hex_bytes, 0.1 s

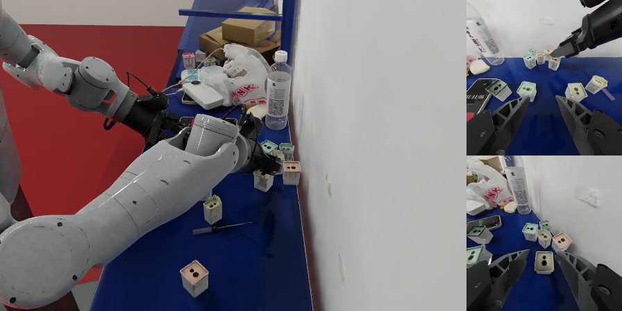R 65 569 711, 43 62 65, 83 0 -55, 52. L -105 567 766, 79 61 -3, -4 0 -100, 47. Camera 645, 0 61 79, 100 0 0

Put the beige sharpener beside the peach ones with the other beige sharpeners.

79B80E87580080080057280080080080080080064A
